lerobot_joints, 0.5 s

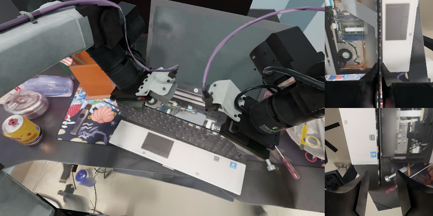R joints 28 82 70 -64 -16 -43, 226 -136 142, 7 35 -93, 96 -29 -3, 45. L joints -21 105 92 -77 28 84, 294 113 137, -17 -44 -88, -96 28 4, 4. Camera 62 4 547, 49 11 -86, 12 -99 -6
{"right_j1.pos": 27.7, "right_j2.pos": 81.9, "right_j3.pos": 70.0, "right_j4.pos": -64.5, "right_j5.pos": -16.0, "right_j6.pos": -43.1, "right_grip.pos": 51, "left_j1.pos": -21.5, "left_j2.pos": 104.6, "left_j3.pos": 91.9, "left_j4.pos": -77.4, "left_j5.pos": 27.9, "left_j6.pos": 84.4, "left_grip.pos": 5}

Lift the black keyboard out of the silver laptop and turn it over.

{"right_j1.pos": 27.5, "right_j2.pos": 81.6, "right_j3.pos": 67.1, "right_j4.pos": -62.3, "right_j5.pos": -16.7, "right_j6.pos": -43.6, "right_grip.pos": 0, "left_j1.pos": -21.5, "left_j2.pos": 104.6, "left_j3.pos": 91.9, "left_j4.pos": -77.4, "left_j5.pos": 27.9, "left_j6.pos": 84.2, "left_grip.pos": 0}
